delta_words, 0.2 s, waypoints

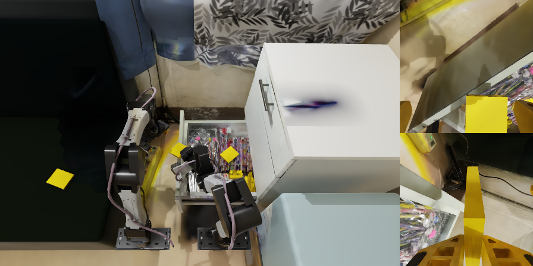R -51 885 461, -51 50 70, -42 -86 30, 12. L -176 855 506, 13 99 5, 60 -11 79, 90. Camera 1299, 2 84 54, 100 -2 0

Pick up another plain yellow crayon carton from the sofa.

R right 27 up 8 near 6 tipnear 4 cw 5 tipright 1 close 12 L left 31 up 9 near 22 cw 1 tipleft 1 open 1
